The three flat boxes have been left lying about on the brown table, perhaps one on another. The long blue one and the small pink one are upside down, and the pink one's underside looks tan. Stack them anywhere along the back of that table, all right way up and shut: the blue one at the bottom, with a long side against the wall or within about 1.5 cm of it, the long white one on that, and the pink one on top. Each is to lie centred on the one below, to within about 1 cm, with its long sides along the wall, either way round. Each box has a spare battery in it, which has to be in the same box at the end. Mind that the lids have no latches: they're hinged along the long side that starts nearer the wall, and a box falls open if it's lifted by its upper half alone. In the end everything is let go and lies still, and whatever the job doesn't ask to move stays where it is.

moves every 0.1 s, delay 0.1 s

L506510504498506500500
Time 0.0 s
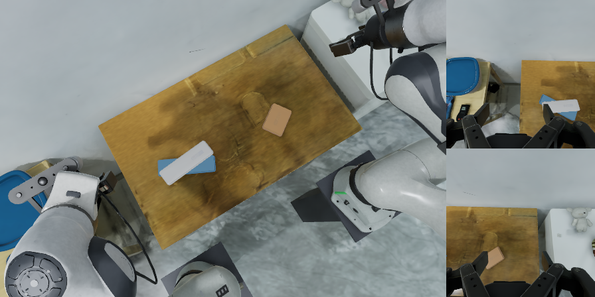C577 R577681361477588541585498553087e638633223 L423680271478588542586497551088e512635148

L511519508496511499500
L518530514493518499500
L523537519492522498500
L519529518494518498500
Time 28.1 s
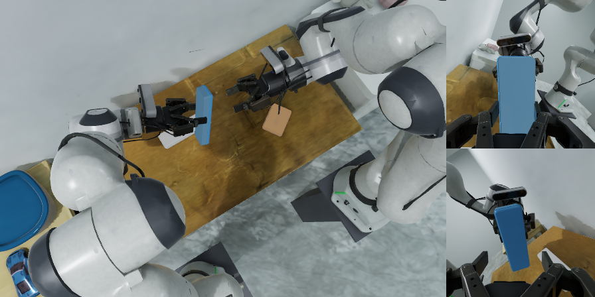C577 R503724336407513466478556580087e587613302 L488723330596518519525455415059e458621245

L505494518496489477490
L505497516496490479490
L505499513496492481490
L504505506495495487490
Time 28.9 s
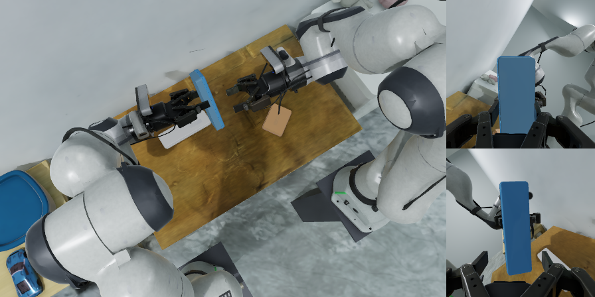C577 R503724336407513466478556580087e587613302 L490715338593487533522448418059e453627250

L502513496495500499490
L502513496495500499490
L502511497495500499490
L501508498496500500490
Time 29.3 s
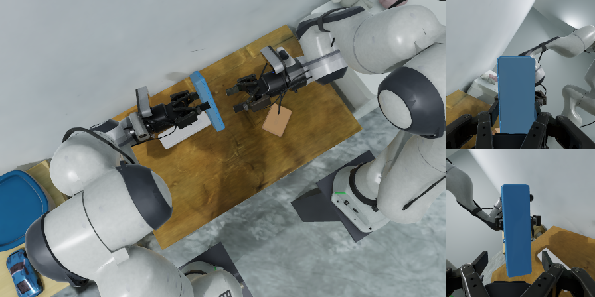C577 R503724336407513466478556580087e587613302 L490717337593487534522446419059e453628251

L500504500
hold
hold
L500498500
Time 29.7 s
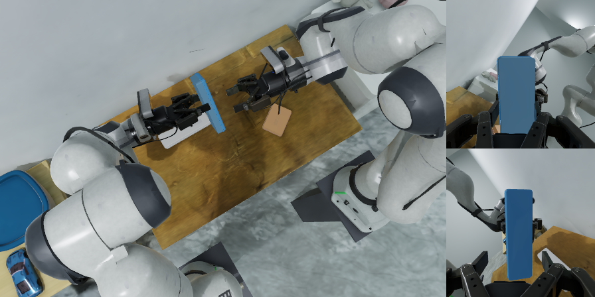C577 R503724336407513466478556580087e587613302 L490719337593487535522444420059e452628251

L500498500
L500497499
L500497499
L500497499
L501498499
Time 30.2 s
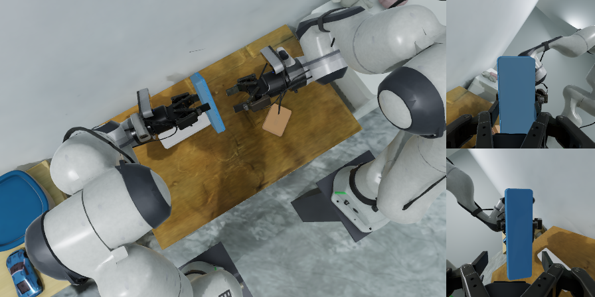C577 R503724336407513466478556580087e587613302 L490719337593488535522444420059e452628251

hold
L501501498
L501502498
L501502498
R488501498 L501502498
R479501496 L501501498
R475502496
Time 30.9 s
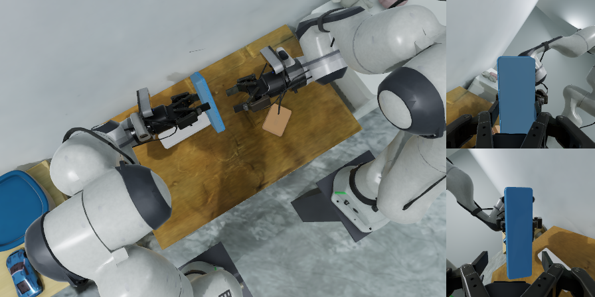C577 R502724336407513466478556580087e587613302 L490718337593488535522444420059e452628251

R473504496
R475506497
R478507499
R481508500
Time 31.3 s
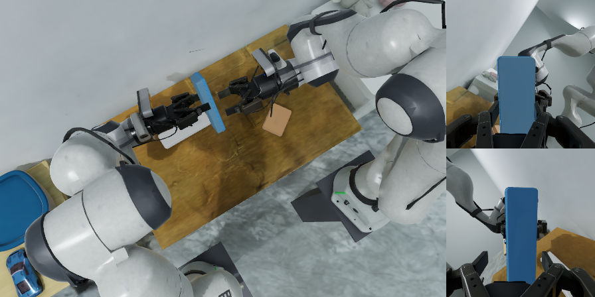C577 R496723333407512465477556580087e585613301 L490719337593488535522443421059e452628251

R484509501
R487509503
R487510503
R486510503
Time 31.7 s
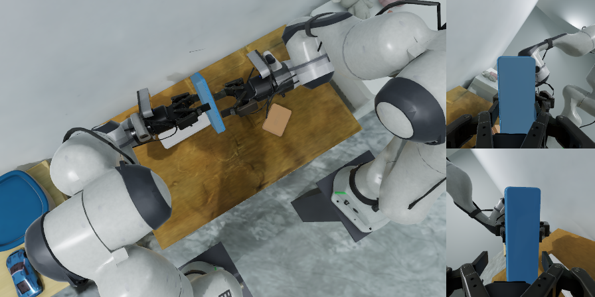C577 R493722332407512464477555580087e585613300 L490719337593488534522443421059e452628251

R484511502
R486511502
R489512503
R491512505
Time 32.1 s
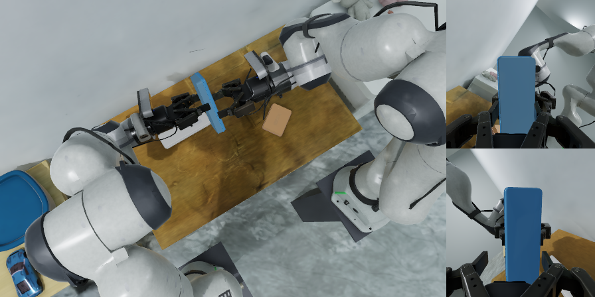C577 R491722331407512465477555580087e584613300 L490719337593488534522443421059e452628251

R493512506
R493512506
R493511506
R494511504
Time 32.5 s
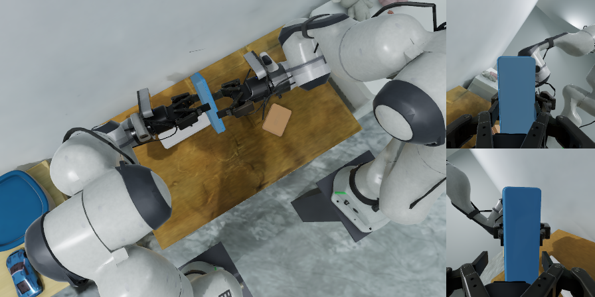C577 R490723332407512465477556580087e583614300 L490719337593488534522443421059e452628251

R495508503
R498504502
hold
R501497501
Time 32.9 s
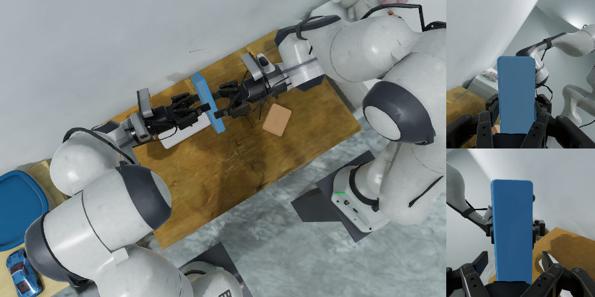C577 R489726332407514466479556580087e580615301 L490719337593488534522444420059e452628251

R502495500
R502496500
R502496500
R502496500
R502496499
R501496498
